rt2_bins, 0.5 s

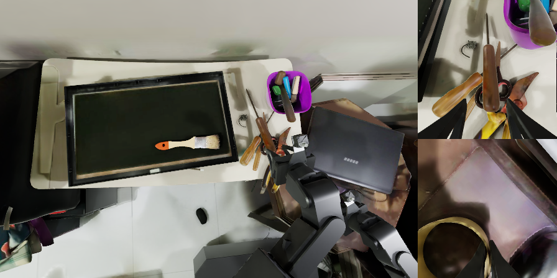R 429 -193 25, 35 8 -93, 38 -92 6, 5. L 623 50 188, 68 13 -73, 17 -99 -1, 46. Camera 562 302 768, 18 -11 -98, -9 -99 10

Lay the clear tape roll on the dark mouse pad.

0 127 128 127 128 128 128 255 128 128 128 128 128 128 138
